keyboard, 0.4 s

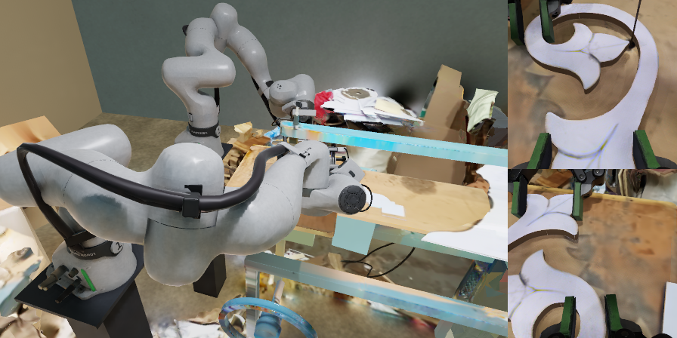R 223 627 883, -1 45 89, 100 -1 2, 22. L 174 630 1016, -8 58 -81, -100 -1 9, 61. Camera 652, 0 56 83, 100 0 0

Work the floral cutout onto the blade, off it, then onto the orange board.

R> a1 s9 x22 L> a1 s9 x39
